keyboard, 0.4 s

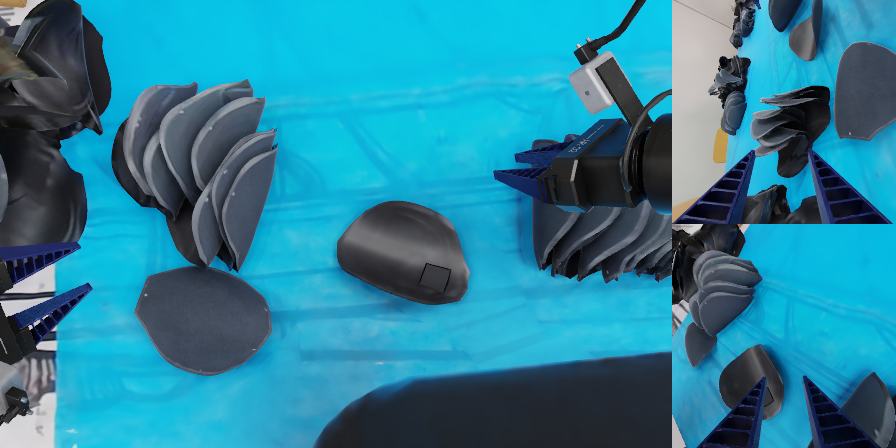R 185 698 269, -67 67 31, 68 39 62, 39. L -258 694 155, 76 38 53, -2 83 -56, 55. Camera 849, 0 96 28, 100 0 0

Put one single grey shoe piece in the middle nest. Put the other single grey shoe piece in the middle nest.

R> a8 f18 s8 k7 q6 x1 L> a3 f29 s6 i4 e13 j10
